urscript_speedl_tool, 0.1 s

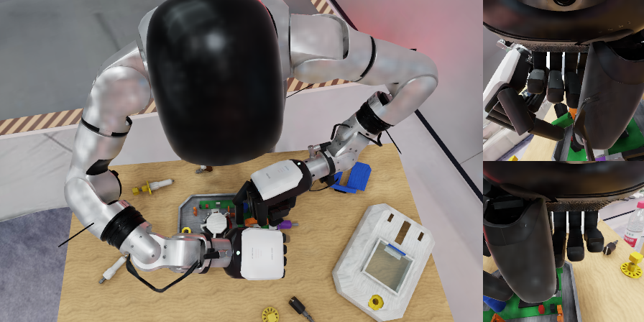R 40 663 94, -2 96 27, 100 2 3, 25, tips 4 95 210, -10 166 199, -14 78 131, -32 80 122, -51 87 115. L 37 653 136, -21 93 -29, 98 22 1, 58, tips -53 -79 190, -71 -190 183, -50 -79 119, -66 -79 108, -83 -84 96. Camera 895, 0 92 40, 100 0 0

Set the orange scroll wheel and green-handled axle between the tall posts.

speedl(in_tool([0.000, 0.000, 0.000, 0.00, 0.00, 0.00]), a=5) # right
rq_move(173) # right
set_thumb([0.000, 0.000, 0.000]) # right
set_index([0.000, 0.000, 0.000]) # right
set_middle([0.000, 0.000, 0.000]) # right
set_ring([0.000, 0.000, 0.000]) # right
set_little([0.000, 0.000, 0.000]) # right
speedl(in_tool([-0.001, -0.004, -0.002, -0.02, -0.02, -0.01]), a=5) # left
rq_move(90) # left
set_thumb([0.000, 0.000, 0.000]) # left
set_index([0.000, 0.000, 0.000]) # left
set_middle([0.000, 0.000, 0.000]) # left
set_ring([0.000, 0.000, 0.000]) # left
set_little([0.000, 0.000, 0.000]) # left
